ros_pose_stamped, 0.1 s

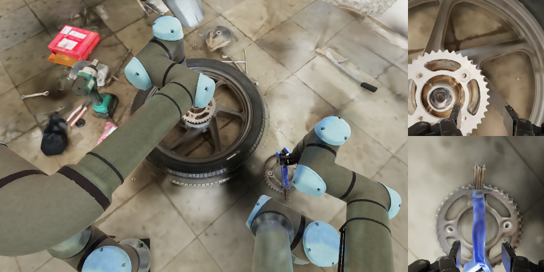R 259 -324 112, 0 0 -100, 15 99 0, 50. L 538 64 203, -5 2 -100, -33 94 3, 52. Camera 62 10 926, 40 -2 -92, -11 -99 -2
right_pose: {position: {x: 0.2588, y: -0.3237, z: 0.1122}, orientation: {x: 0.076, y: 0.997, z: -0.001, w: 0.001}}
right_gripper: {position: 0.0501}
left_pose: {position: {x: 0.5380, y: 0.0644, z: 0.2032}, orientation: {x: 0.167, y: -0.986, z: -0.012, w: 0.024}}
left_gripper: {position: 0.0515}

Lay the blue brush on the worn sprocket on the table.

right_pose: {position: {x: 0.2586, y: -0.3236, z: 0.1274}, orientation: {x: 0.076, y: 0.997, z: -0.001, w: 0.001}}
right_gripper: {position: 0.0503}
left_pose: {position: {x: 0.5381, y: 0.0642, z: 0.2032}, orientation: {x: 0.167, y: -0.986, z: -0.012, w: 0.024}}
left_gripper: {position: 0.0521}
